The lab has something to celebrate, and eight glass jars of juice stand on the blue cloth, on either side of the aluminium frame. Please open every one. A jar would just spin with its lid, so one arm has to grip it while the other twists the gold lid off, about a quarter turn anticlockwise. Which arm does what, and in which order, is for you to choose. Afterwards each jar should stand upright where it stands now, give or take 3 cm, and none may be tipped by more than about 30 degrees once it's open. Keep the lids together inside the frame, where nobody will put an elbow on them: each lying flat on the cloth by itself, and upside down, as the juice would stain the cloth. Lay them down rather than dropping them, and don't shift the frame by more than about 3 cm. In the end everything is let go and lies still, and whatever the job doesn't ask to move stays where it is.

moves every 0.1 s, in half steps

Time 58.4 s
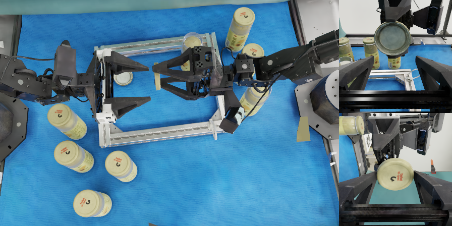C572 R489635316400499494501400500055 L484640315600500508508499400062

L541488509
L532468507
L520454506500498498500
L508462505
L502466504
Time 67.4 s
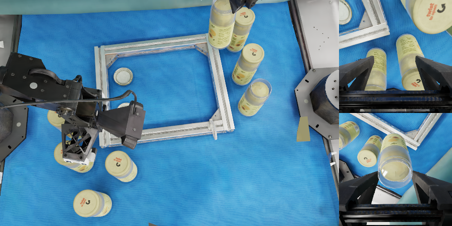C572 R526627355504600500440503580049 L451662290492599494486493401062

R543432512508514501490 L505484464498510496500
R553444510508516499490 L505484464498510496500
R565454510506520495490 L503484460498512498500
R579454511507524491490 L504482454498514496500
R563468509505518492490 L505486460498510496500
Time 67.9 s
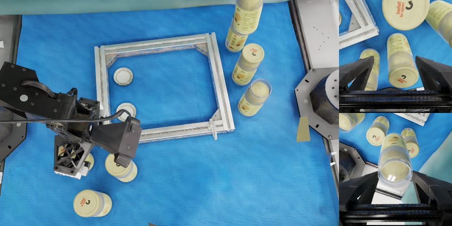C572 R538618357511599502451503587049 L450659284493600494479493403062

R564490507503520490490 L505486462498510496500
R572506506503522488490 L505486460498512496500
R586512507503526486490 L506484456498512496500
R562506505503518490490 L507488464498510496500
R552520506504520494490 L505488464500510496500
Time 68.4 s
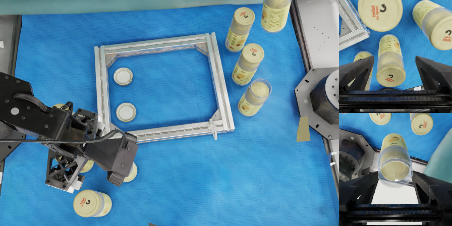C572 R551619359519598501464506593049 L450657278494600494473493404062

R552540506504522496490 L505490462500512496500
R560554507502526496490 L506490458500514496500
R544536508502518498490 L505494468500510498500
R534542505504518504490 L506494470500510498500
R528556502503520508490 L507496466502510498500
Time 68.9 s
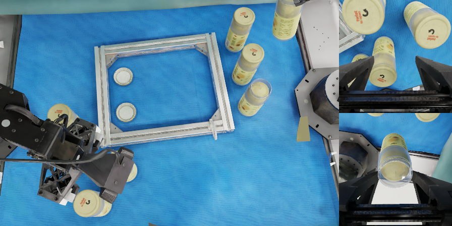C572 R561630360520598499479505598049 L450655272496600495466494406062

R528568504503524510490 L505496462502512498500
R526576506503524512490 L503498460502514498500
R522580506503524514490 L503498460502516498500
R514564505503518514490 L505498466502514496500
R512562505503518514490 L507500464502514496500
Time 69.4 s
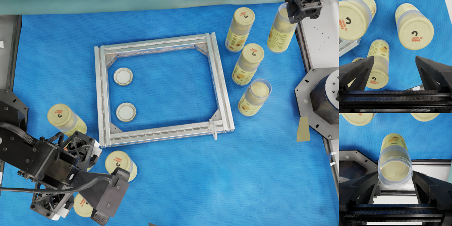C572 R565646362510599498495502600049 L449654266497600497458496409062

R508562503503518514490 L507500464502514498500
R506548502503516512490 L507500468502512498500
R504540502503512510490 L506500470502510498500
R502536500503508508490 L504500474502510498500
R502532502503508508490 L504500474500510498500
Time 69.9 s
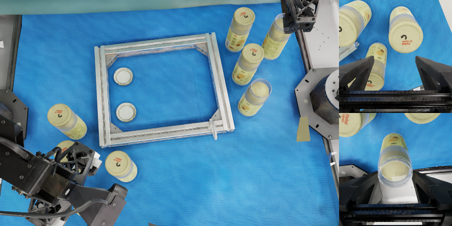C572 R566657362502600500504500600049 L449654262499600499453498412062

R502522500501506506490 L506502478500508498500
R500518500 L506502478500508498500
R500518500 L506500476500510498500
R500518500 L506500474500510498500
R500516500 L506502476500510500500
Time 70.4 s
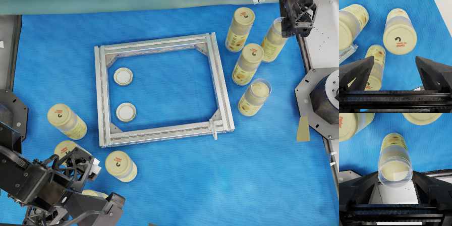C572 R566660362499600501505499600049 L449653260500600499450499414062

R500516500 L506502476500508500500
R498518502 L504500476500508500500
R500518500 L504500476500508498500
R500512500 L504500480500508498500
R500508498 L505500484
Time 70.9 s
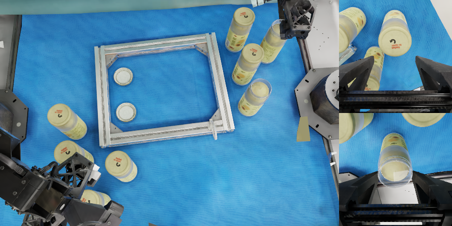C572 R566663362499600501505499600049 L449653258500600499448499415062

R500504500 L507500487
R500504498 L507502489
R498504498 L505504488
R498504500 L505502488
R500504500 L505502490
L503500492
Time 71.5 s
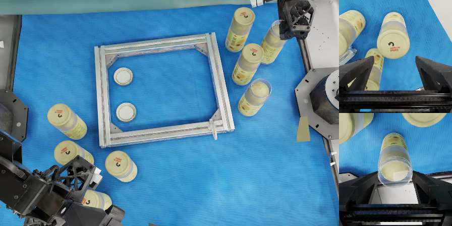C572 R566663362499600500506500600049 L449654257500600499446499416062

hold
hold
hold
hold
R500500500500500500515 L506506502
R500500500500500500515 L510516505504500498500
